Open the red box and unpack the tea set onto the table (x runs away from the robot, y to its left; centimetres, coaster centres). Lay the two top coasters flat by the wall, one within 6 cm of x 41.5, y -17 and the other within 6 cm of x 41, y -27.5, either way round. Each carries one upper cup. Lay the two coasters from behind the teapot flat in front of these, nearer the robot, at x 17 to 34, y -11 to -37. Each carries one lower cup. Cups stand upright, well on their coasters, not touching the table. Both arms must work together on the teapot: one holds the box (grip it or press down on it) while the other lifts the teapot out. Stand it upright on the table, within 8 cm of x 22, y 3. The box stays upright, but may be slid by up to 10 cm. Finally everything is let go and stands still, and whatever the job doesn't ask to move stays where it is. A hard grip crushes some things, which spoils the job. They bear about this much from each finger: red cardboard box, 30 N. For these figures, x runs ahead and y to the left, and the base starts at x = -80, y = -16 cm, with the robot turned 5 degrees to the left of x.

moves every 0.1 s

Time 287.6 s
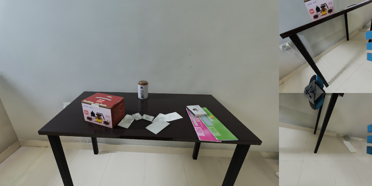C522 R619641306500562578413461530142e599634223 L382640335503536593600499497145e349623267 E500523

R500493500e500493500 L500493500e500493500
R500486500e500486500 L500486500e500486500
R500482500e500482500 L500483500e500482500
R500483500e500483500 L500483500e500483500
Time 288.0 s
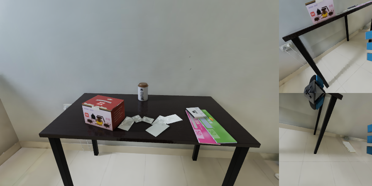C523 R617647307499562578413461530142e597641224 L380646336502536593600499498145e346630268 E500523

R500483500e500483500 L500482500e500483500
R500483500e500482500 L500482500e500482500
R500482500e500482500 L500483500e500482500
R500482500e500483500 L500483500e500483500
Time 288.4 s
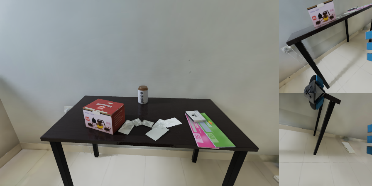C523 R618651305499562578413462530142e598645222 L381650333502536593600499498145e348633265 E500523

R500482500e500483500 L500483500e500483500
R500482500e500482500 L500482500e500482500
R500483500e500482500 L500482500e500482500
R500483500e500483500 L500483500e500483500
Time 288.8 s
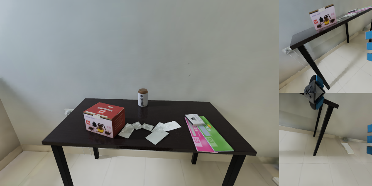C523 R620647309500562578413461530142e600640226 L383646339503536593600499497145e350629271 E500523

R500482500e500483500 L500483500e500483500
R500482500e500482500 L500482500e500482500
R500482500e500482500 L500482500e500482500
R500483500e500483500 L500483500e500483500
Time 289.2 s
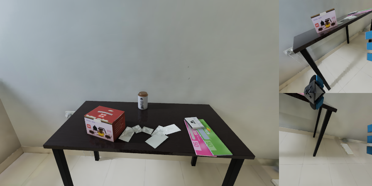C523 R615650309499562578413461530142e595644226 L378649337502536593600499498145e345633269 E500523

R500483500e500483500 L500483500e500483500
R500482500e500482500 L500482500e500482500
R500482500e500482500 L500482500e500482500
R500482500e500483500 L500483500e500483500
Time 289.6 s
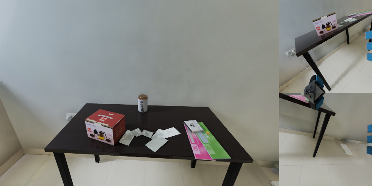C523 R620646306500562578413461530142e600639223 L382645335503536593600499497145e349628267 E500523

R500483500e500483500 L500483500e500483500
R500483500e500482499 L500482500e500482500
R500482500e500482499 L500482500e500482500
R500482499e500483500 L500483500e500483500
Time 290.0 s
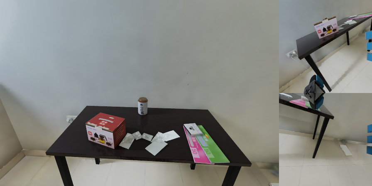C523 R620648307499562578413461530142e601642223 L383647334502536593600499498145e350630266 E500523

R500483499e501483500 L500483500e500483500
R500483500e500482500 L500482500e500482500
R500482500e500482500 L500482500e500482500
R500482500e500482500 L500483500e500483500
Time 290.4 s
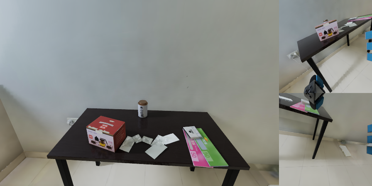C523 R618647308500562578413461530142e598641225 L381646337503536593600499497145e348629269 E500523

R500483500e500483500 L500483500e500483500
R500483500e500483500 L500482500e500483500
R500482500e500482500 L500482500e500482500
R500482500e500482500 L500483500e500482499
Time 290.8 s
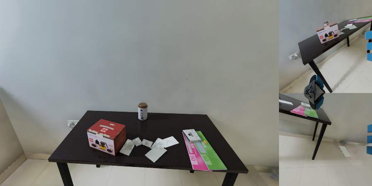C523 R615651307500562578413461530142e595645224 L378650337503536593600499497145e344634269 E500523

R500483500e500482500 L500483500e500483499
R500486500e500486500 L500486500e500486500
R500492500e500493500 L500492500e500493500
Re501496500 Le501497499
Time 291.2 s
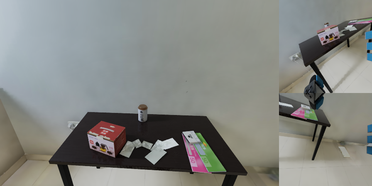C523 R621644314498562578412461529142e602639231 L384643340501536593600499499145e351627272 E500523

Re501496500 Le501497499
Re501496500 Le501498499
Re501496500 Le502498499
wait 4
R499500502e501500501
R495500506501497498500e503501503
R489500511503493496500e507501505
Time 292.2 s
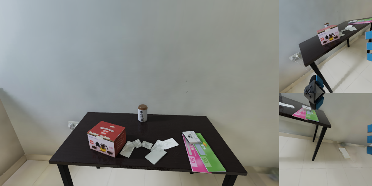C523 R620644315498562579411462527142e603639231 L384643340502536593600499499145e351627272 E500523

R484500516505491494500e509502510
R480501520506489492500e510502514
R477503522506487490500e513502517
R477504522507486487500e515502519
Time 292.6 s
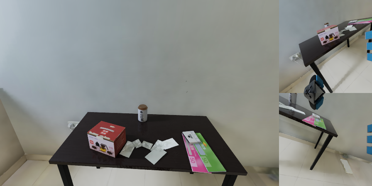C523 R610645325490554584404474505141e609640238 L384643340502536593600499499145e351627272 E500523

R478505521508485485500e517501521
R481507520508484483500e519500522
R486508520509483481500e520499523
R493508519510483479500e522498523
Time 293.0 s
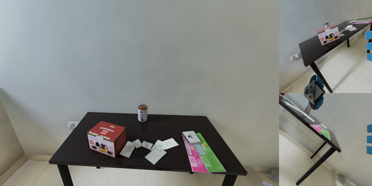C523 R603648333481545587402501478141e617640248 L384643340502536593600499499145e351627272 E500523

R500506517511483478500e522496524
R507503517512483476500e523495524
R514498517512483474500e523493523
R520492516513483473500e524492522
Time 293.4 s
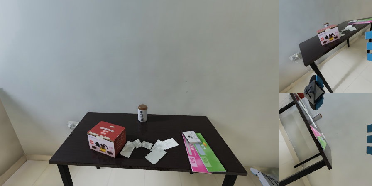C523 R605649340473538588416536459141e626638257 L384643340502536593600499499145e351627272 E500523

R523486514514483473500e522491522
R522479512514483473500e522490521
R521473509514482472500e523489519
R519469505514482472500e523488517
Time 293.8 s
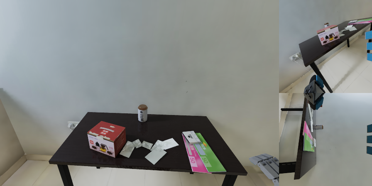C523 R616639345461532586459578453141e637633266 L384643340502536593600499499145e351627272 E500523

R515468501513482473500e523488515
R510468497511481473500e523488512
R505471492509481474500e521490507
R499477486508481474500e522488507
